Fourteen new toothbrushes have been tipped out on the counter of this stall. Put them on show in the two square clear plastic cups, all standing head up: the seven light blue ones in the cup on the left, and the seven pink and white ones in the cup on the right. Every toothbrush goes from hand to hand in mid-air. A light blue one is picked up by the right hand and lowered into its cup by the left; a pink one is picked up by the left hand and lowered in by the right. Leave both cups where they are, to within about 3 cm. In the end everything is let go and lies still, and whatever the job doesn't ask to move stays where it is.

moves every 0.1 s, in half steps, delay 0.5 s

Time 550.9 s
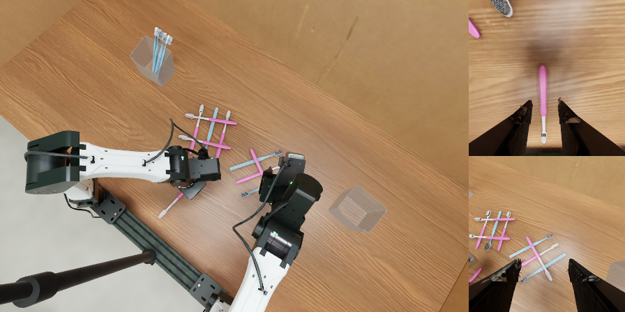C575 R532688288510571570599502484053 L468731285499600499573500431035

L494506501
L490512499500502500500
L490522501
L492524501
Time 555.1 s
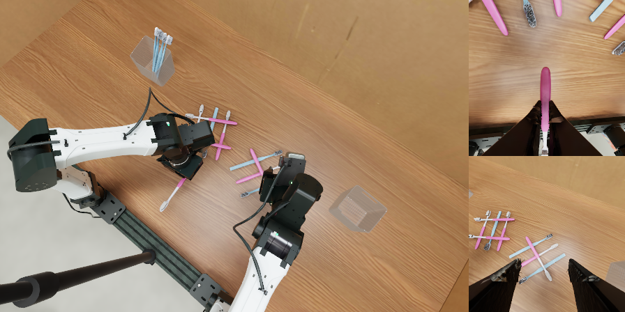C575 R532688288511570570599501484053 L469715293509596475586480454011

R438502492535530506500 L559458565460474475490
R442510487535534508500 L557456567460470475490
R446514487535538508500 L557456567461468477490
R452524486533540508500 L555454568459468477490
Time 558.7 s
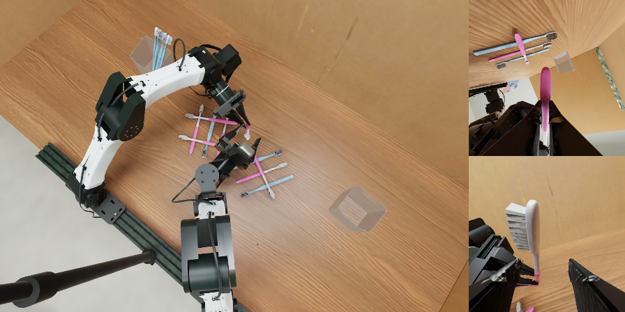C575 R514695318563496578575529441053 L512706325563541434577460549011

R497470504508498501500 L506490501
R497470504508498501500 L506490501
R497470504508498501500 L506490501
R497470504508498501500 L504490501
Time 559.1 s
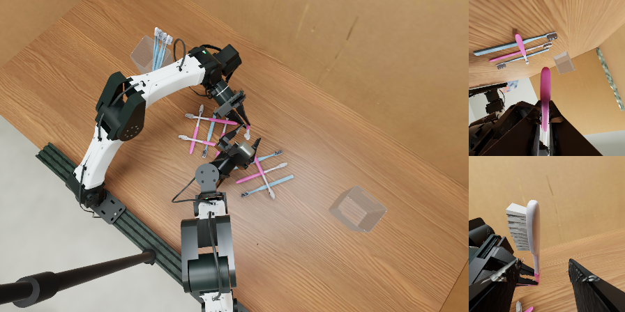C575 R514695318563496578575529441053 L512706325563541434577460549011

R497470504508498501500 L504490501
R497470504508498501500 L506490501
R497470504508498501500 L506490501
R497476504506498501500 L506490501
R497486504 L504490501
R496494502 L504490501
L504490501
L506490503
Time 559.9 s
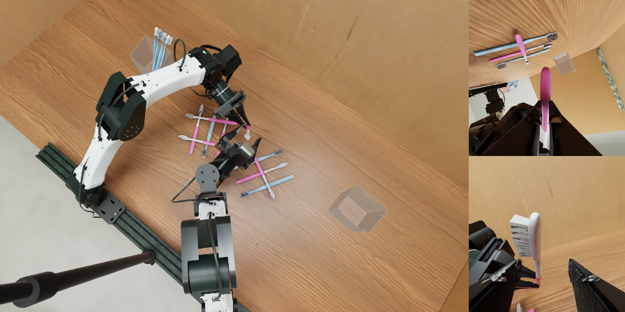C575 R514694318563495578575530441053 L512706325563541434578461549011

L506490503
L504490501
L504492499
L504492499
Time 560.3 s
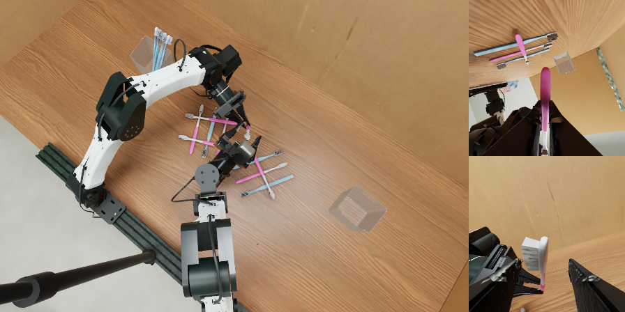C575 R514691318563494578575532442053 L512706324563541434578461549011

R498500502500500500460 L502492500
R500500502500500500460 L502492500
R502502502500500500468 L502492500
R502502502500500500486 L502492502
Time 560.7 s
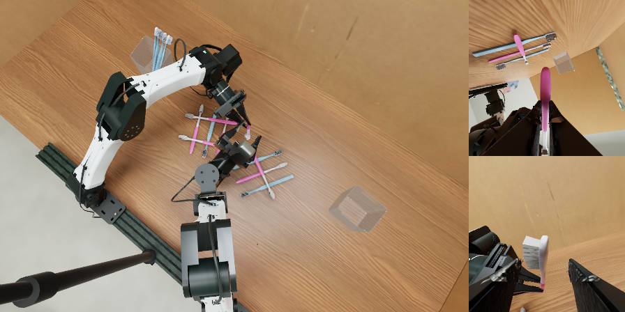C575 R514691318563494578575531442053 L513706325563541434577460549011

R500504502 L502492502
R498504502 L502494502
R500506502 L502494502
R500506502 L502494502
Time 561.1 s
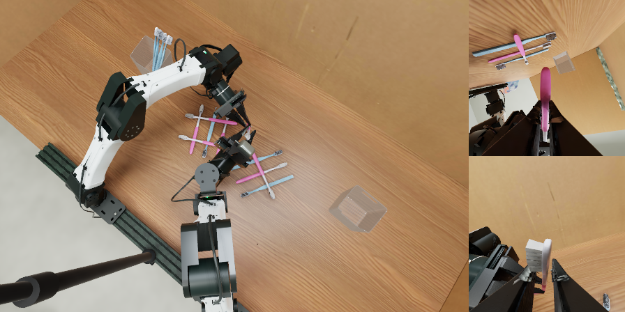C575 R514691318563494578575532442010 L513706325563541434577460549011

R500506502 L502494502500500498520
R500506502 L500494502500500498520
R500506502 L492492515500500498515
R500506502 L483492526
R507494489498500500496 L481494537515504494500
R511482476 L478498545531508490500
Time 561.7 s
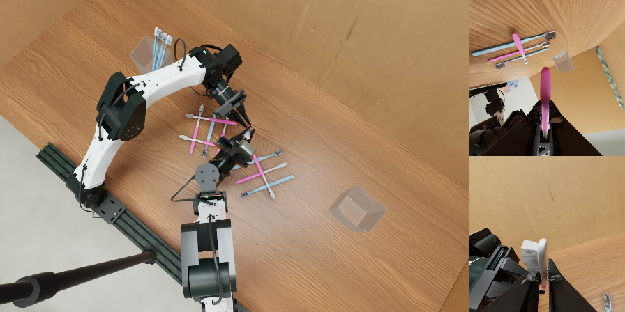C575 R514690318563493578575533442005 L513706325563540434577459549015

R525466457492498503496 L477500543539512489500
R537460441487498506496 L479504537541514489500
R544458434485498508496 L478510531539516491500
R549464439485498510496 L475514527535516493500
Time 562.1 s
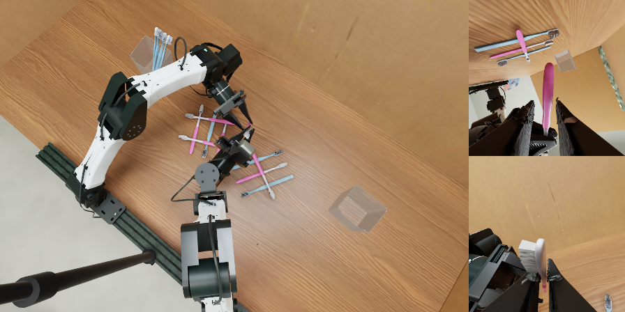C575 R514690319562494578575532443004 L512705325561541432579462548030

R555478445483496512496 L475516525535516493500
R560486448483496512496 L475516525535516493500
R538498465489494509496 L478510521528510496500
R537500473489492507496 L478506517528512496500
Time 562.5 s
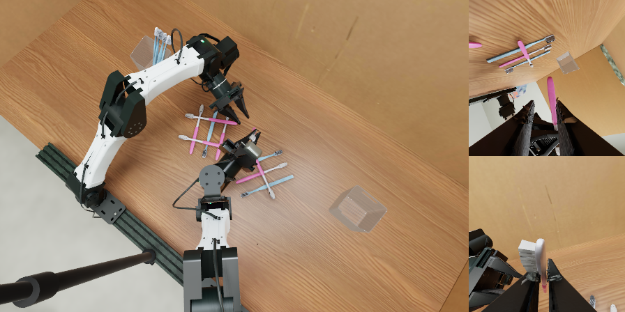C575 R518684313562500578575528440004 L509704328559548435579452537030

R549508474481492508496 L473504513528512498500
R567498469479494507496 L471500512532516498500
R542478485493494505496 L475494509524512497500
R541470491494492503496 L474488505526514497500
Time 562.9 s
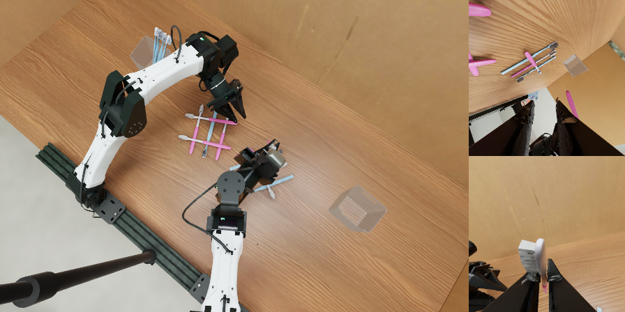C575 R529676303563510577573525437004 L507706330555556438581445522030

R553482485488492504496 L474486499528516496500
R570484477482494504496 L471482498532520496500
R545482488490492503496 L478474501528514494500
R543476490492490501496 L480474501527516492500
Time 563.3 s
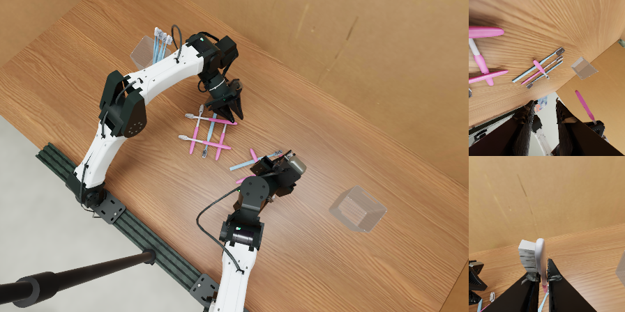C575 R540677297562523575572521434004 L505710331551563441581443509030

R553480485486490504496 L479478495530520494500
R570480477482492504496 L479482493531524494500
R549484492488492502496 L483480494528518494500
R548496496486490502496 L483478496528520494500
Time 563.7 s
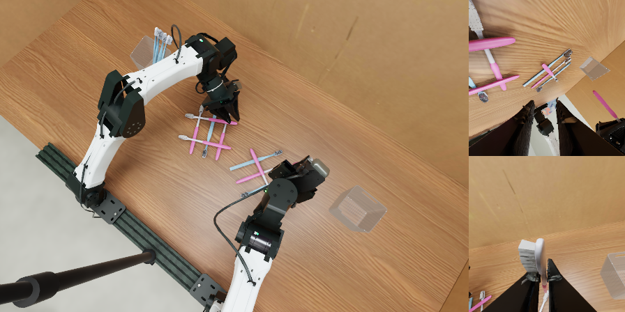C575 R549676293560532573572518433004 L502712331546568443582443499030

R557510489481492507496 L483478496530520494500
R576504482477494507496 L481480494531524494500
R555500491484494502496 L483478496526518495500
R554498493486492502496 L485478496526520495500
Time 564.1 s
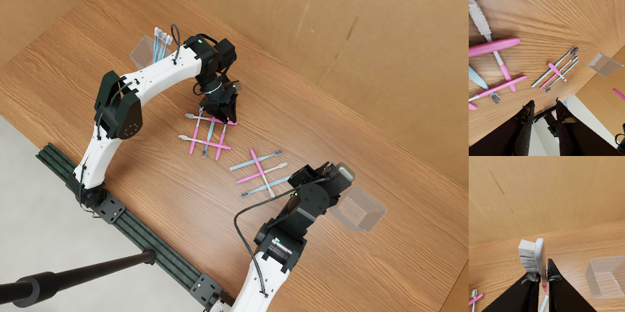C575 R559671288559538571572516432004 L500712330542573445581443486030

R561504486480492505496 L483482496528522496500
R578502480479492507496 L481482494530526496500
R557504491484492502496 L485480496526520495500
R555510491484492502496 L486478498526522495500
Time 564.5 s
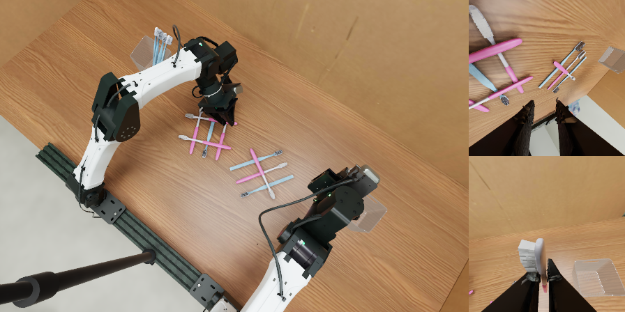C575 R569670284556547568572512432004 L498713328537577449578444472030

R563520486480492505496 L482480498526524497500
R582526479479494507496 L481482496528528496500
R570554481480494505496 L479484493530530496500
R551578489486494502496 L479484493530530496500
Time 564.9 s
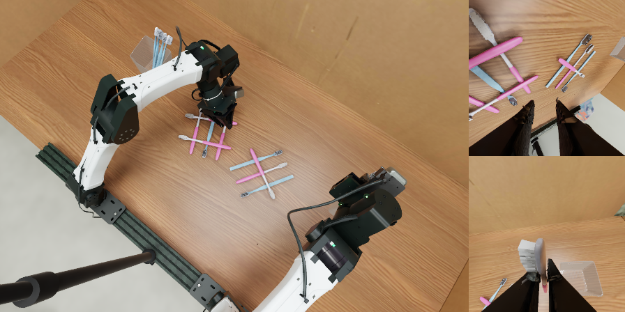C575 R581668279554555564573508432004 L496714327531582452574448458030

R533594494488494502496 L479484497530530496500
R514614498491496505496 L482484498528530498500
R496636501489498511496 L482486500528530498500
R485642506492500515496 L480486501528532498500
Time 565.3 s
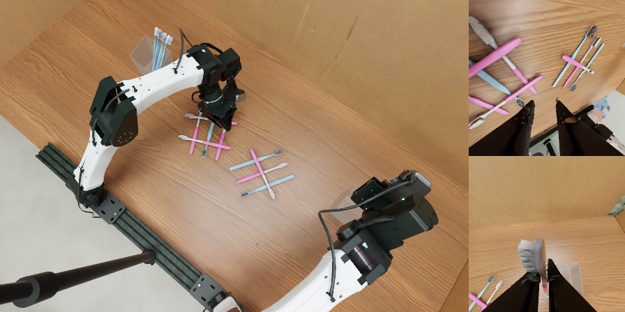C575 R590669276551562559574504432004 L495715326526586456569451446030

R486614504492500513496 L482482502522524497500
R486612500492500513496 L484482502524528497500
R484616502493500511496 L482486500528532496500
R484610502493500511496 L484484500524528497500
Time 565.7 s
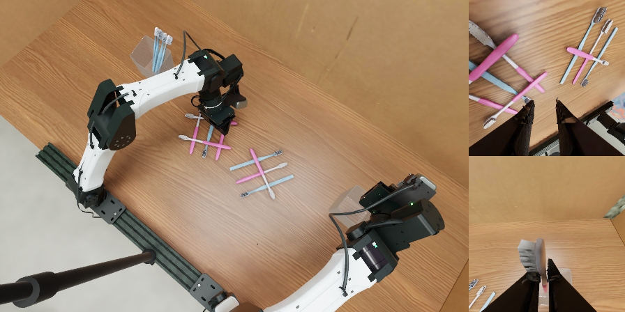C575 R596678275553561559575499434004 L493717324519590462559458431030

R480616501492500513496 L484486498526534499500
R480610503493500511496 L482490502528538500500
R480600501494502513496 L480494501531544502500
R480592499492502513496 L480494501531548502500
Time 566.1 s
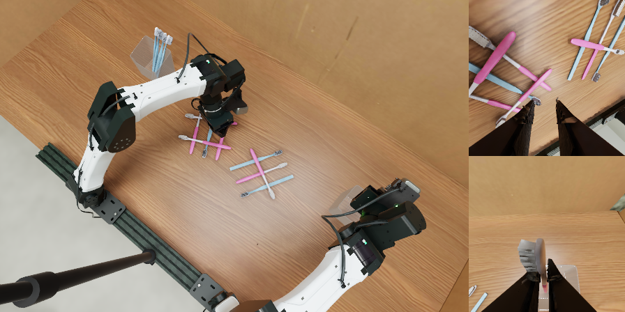C575 R595688275552561559575500434004 L492718323514593466550464422030

R484570498491502511496 L482494504531550502500
R486556498493502511496 L483494508531550504500
R489552493493502511496 L485496510531550504500
R491552489493502511496 L485498510529550504500
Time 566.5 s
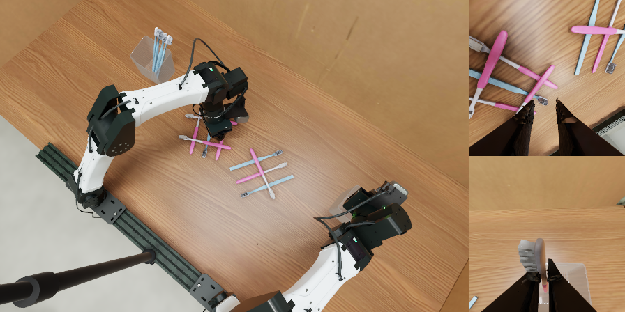C575 R595698275552561559575500434004 L490721321507596472536472411030

R491552489493502509496 L485500512527550507500
R491552489493502509496 L485500512527550509500
R491552491493502511496 L488504514523540507500
R491550493493502509496 L488508514517530506500
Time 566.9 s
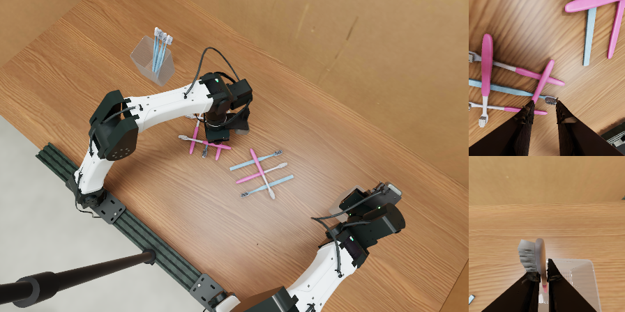C575 R594702276551562559575500434004 L489724319497599483510484402030

R491550493493502509496 L488510514513520504500
R491550493493502509496 L487512512511514505500
R491550491493502509496 L487510508508510503500
R491550491493502509496 L489512505508508503500
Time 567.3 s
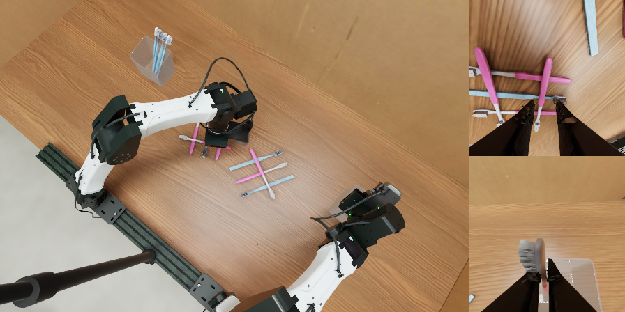C575 R594702275551563559575500434004 L488727319490599494487493401030

R493542491493502509496 L489516505506504503500
R495532495495502507496 L489514505504502503500
R495530495495502507496 L488510504
R495530495495502507496 L488508504
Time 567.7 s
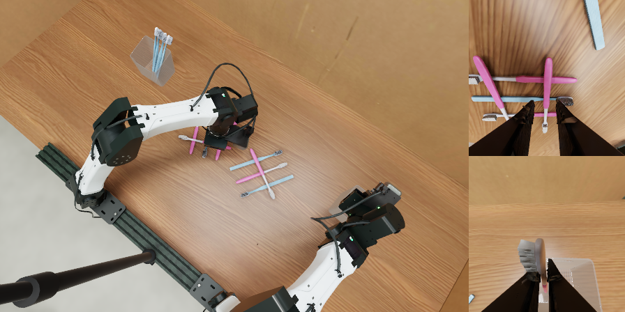C575 R594703275551563559575500434004 L488728320490599498479496402030

R495530495495502507496 L488508504
R495530495495502507496 L488508504
R497530492495502507496 L488508504
R497524494497502504496 L488508504
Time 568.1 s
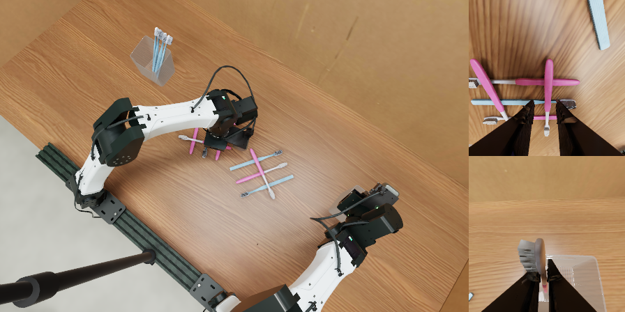C575 R593705275550564558575501434004 L488730320490600499477497403030

R498514496 L488508504
R496512497 L488508504
R496512497 L490506503
R497512494 L495502505
R498510496
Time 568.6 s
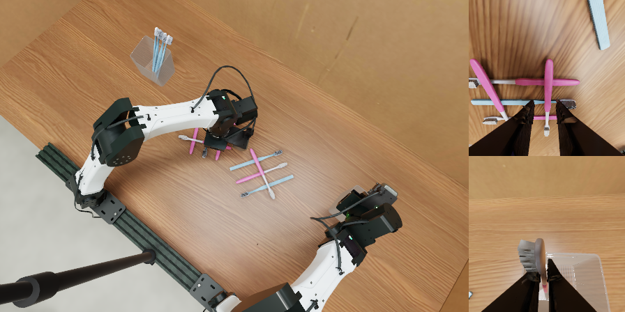C575 R593707275549566557575501434004 L488730320490599499477497403030

R498510496
R498510496
R498510496
R498510496
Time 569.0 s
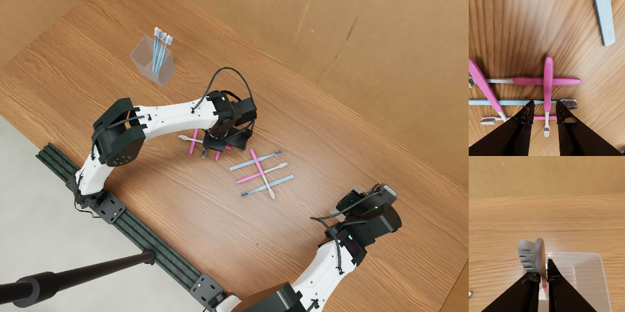C575 R593707275549566557575501434004 L487731320488599500477497403030

R499508496
R500504498
hold
hold
L499504496500500500506
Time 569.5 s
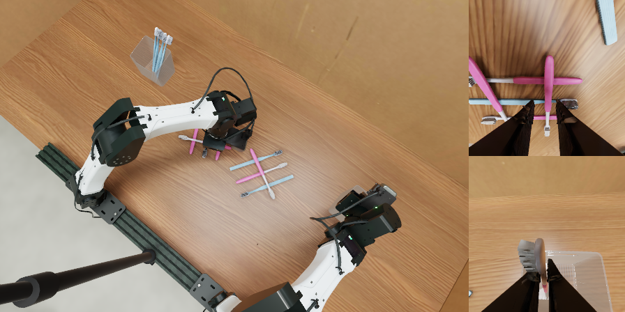C575 R593708275549566557575501434004 L487731320488599501477498403030

L497512492500500500506
L495520491
L496522488
L498520488
L501514490
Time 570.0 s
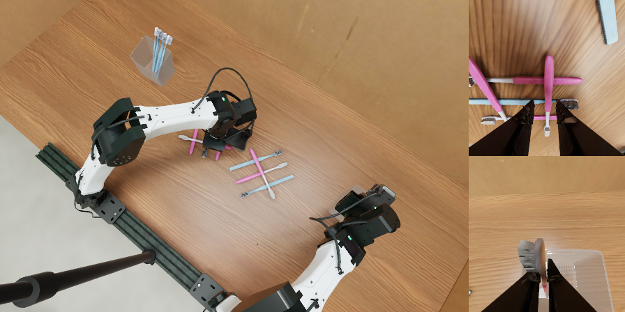C575 R592708274549566557575501434004 L487731320488599501477498403031

L501514492
L501516494
L499520494500500500500
L499518494
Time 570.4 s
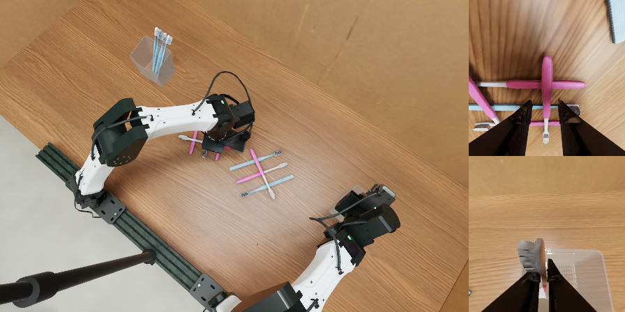C575 R593708274549566557575501434004 L486735320488599501476498403035

L499516492
L499514494
L499514494
L499512492
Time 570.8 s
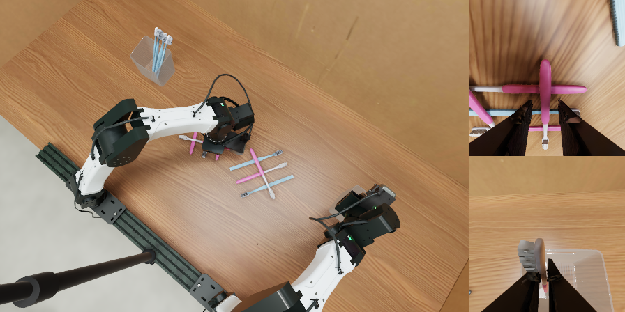C575 R593708274549566557575501434004 L486737320489599501476499403035

L499510494
L499512494
L499512494
L499512494
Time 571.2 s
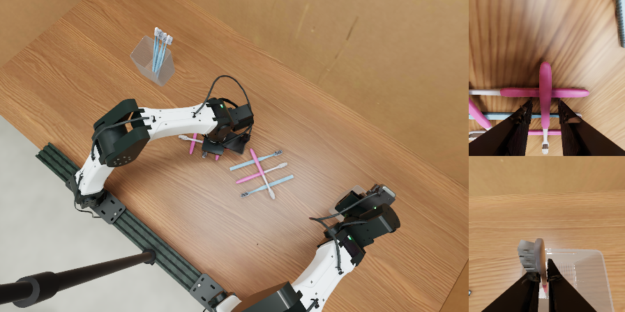C575 R593708274549566557575501434004 L486738320490599502476499403035

L499512492
L499512494
L499510494
L499508494
L499508494
R500500500500500500520 L499508494500500502465
R500502500500500500520 L499508494498500502465
R500502500500500500514 L497506494498500502489
L497506494498500502490
R495494495 L497506494498498502490
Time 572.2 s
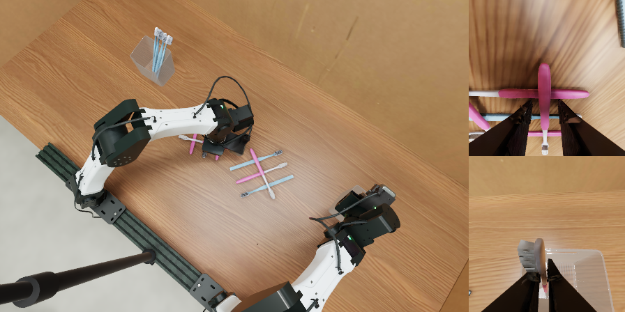C575 R593708274549566557575501434004 L486739319490599502476499403035

R493486491 L497506494498500502490
R481454480502498498500 L503476508500500498490
R470422474505498493500 L508446519501500494490
R466396472517502488500 L513412521503500490490
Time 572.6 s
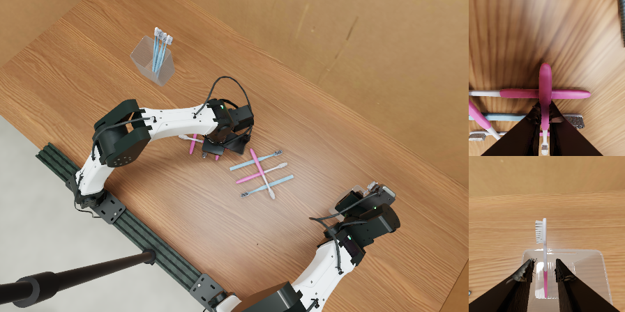C575 R593708274549566557575501434023 L486739320490599503476500403012

R465388476524504485500 L525380521506498483490
R450416486525504491500 L527384519501482476490
R437440498523504493500 L528400517496466470490
R430456505524504497500 L522422511489454473490
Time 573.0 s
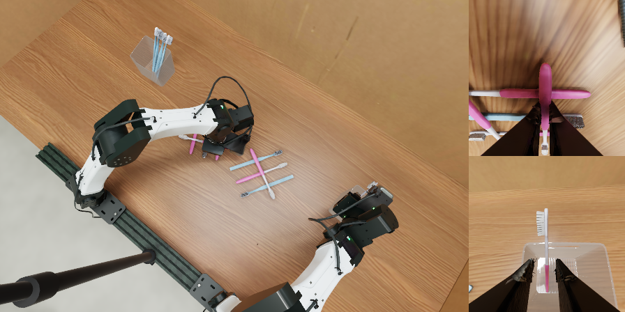C575 R589708272547569555575502434023 L485738319487599502475498403012

R427462511524504497500 L515436506483446476490
R429468513524506497530 L519436504481444474490
R431472513522508497530 L521430503479442475490
R433478513522508499514 L521426503479444475490
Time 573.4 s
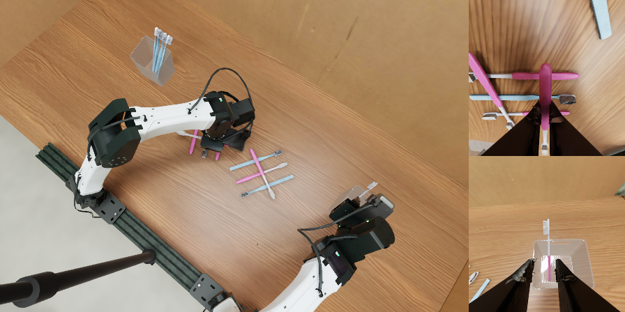C575 R584696268554559560573504431023 L486727321492600501479499402012

R435480510522510499500 L523426505479444475490
R437482510522510499500 L523424505477446477490
R437482510522510499500 L523424507477446479490
R439482510524512497500 L523424509477446479490
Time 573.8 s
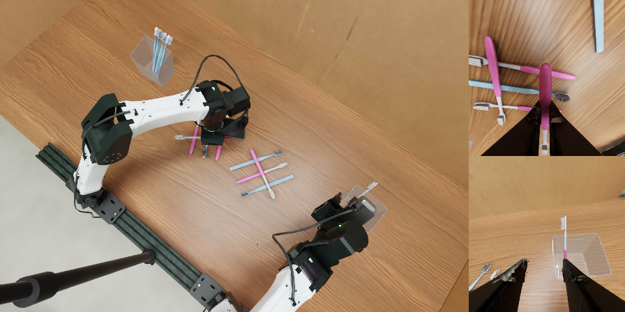C575 R573693270554552565572510432046 L486725321497600492500492400012

R439482508524512497500 L523424509477448479490
R440484506522514499500 L523430507473448481490
R442484505522514499500 L523434509472448483490
R446484505522516499500 L521446509470448486490
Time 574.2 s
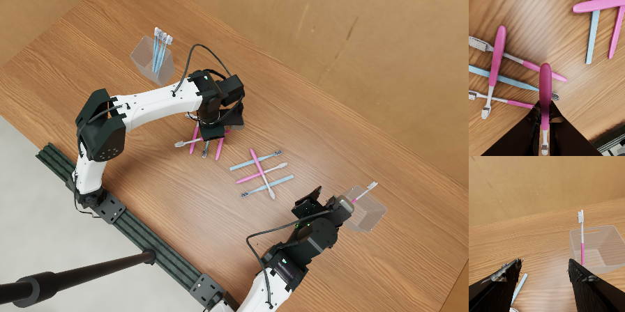C575 R560693273556544570571518432053 L486720322506598480527480406012

R446486503522516499500 L522458511466448490490
R448496503520516501500 L522462511465450492490
R448504505516516502500 L524464513463450495490
R450506504516518502500 L524468513461452495490
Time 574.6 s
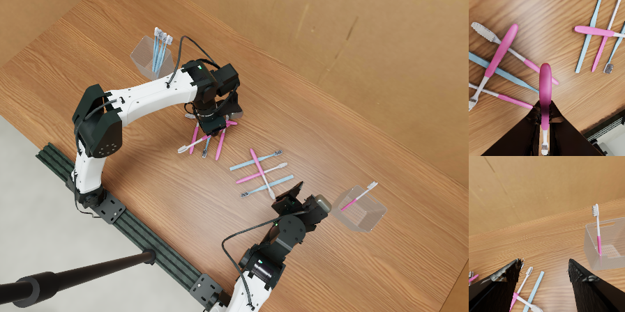C575 R548693277558536573570524433053 L487716323515595471548468419012

R450508504514518500500 L524468513461452495490
R452506500514518500500 L524462515461452495490
R451500498516520500500 L524460517461452495490
R452494500520520497500 L525460519459454495490
